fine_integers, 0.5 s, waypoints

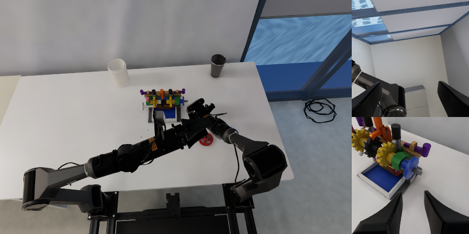R 377 -122 147, 74 38 -55, 52 -84 12, 32. L 119 -116 476, 30 -95 10, -17 5 98, 86. Camera -124 -39 979, 49 0 -87, -5 -100 -3
37653,-12152,14748,-25099,-8024,-14048,3169,11915,-11565,47612,14795,1198,3651,8602

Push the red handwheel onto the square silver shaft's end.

33337,-17929,11748,-28966,-6861,-9427,3512,15179,-6733,47612,13186,5595,3696,9007
